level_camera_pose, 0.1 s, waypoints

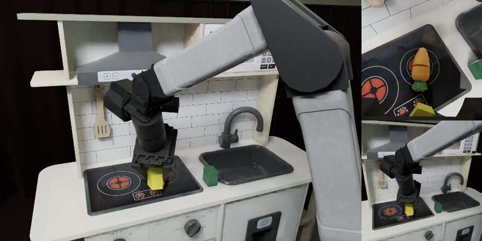R -48 354 536, 7 82 56, 99 0 -12, 35. Camera 412, 1 37 93, 100 -3 0
R488589384507582556599500488035

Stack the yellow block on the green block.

R500578387506582557599500489022
